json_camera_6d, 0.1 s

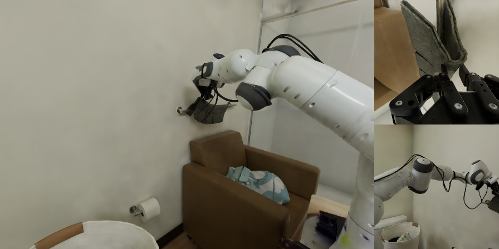R 112 -184 1156, -17 51 84, -45 -80 39, 27. Camera 458, 1 -97 -24
{"arm": {"position": [0.112, -0.184, 1.156], "rotation": [-0.874, 0.317, -0.368, -0.455, -0.800, 0.391], "gripper": 0.027}}

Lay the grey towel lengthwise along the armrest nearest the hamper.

{"arm": {"position": [0.118, -0.231, 1.133], "rotation": [-0.863, 0.326, -0.385, -0.460, -0.821, 0.337], "gripper": 0.000}}
